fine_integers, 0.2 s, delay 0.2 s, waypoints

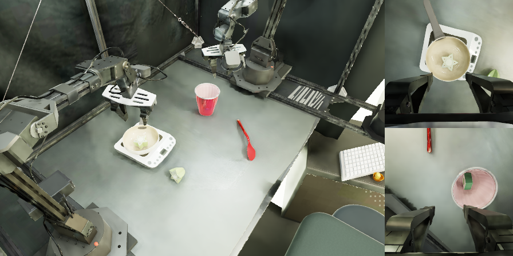R 44 -221 171, 0 2 -100, 63 77 1, 44. L 122 147 169, 6 -16 -98, -93 -36 0, 54. Camera -383 514 751, 42 -55 -72, -79 -61 0
4371,-22098,17055,-10549,-29572,-251,4352,12224,14697,16904,24999,-17212,2228,5402

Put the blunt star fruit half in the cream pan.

4421,-22166,16988,-10571,-29595,-219,4360,12079,14588,17137,24862,-17318,2239,5426
